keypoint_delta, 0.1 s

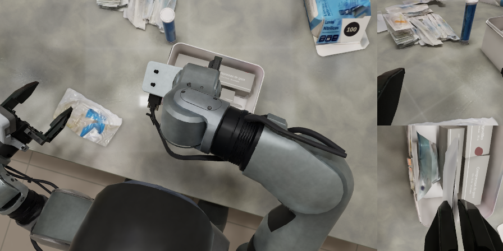R 23 495 98, 5 98 18, 29 -18 94, 6. L -270 523 89, 59 25 77, 80 -3 -60, 82. Camera 695, 0 100 7, 100 0 0

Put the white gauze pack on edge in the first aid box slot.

R498519497503498505500500495 L500500500504499497497500503
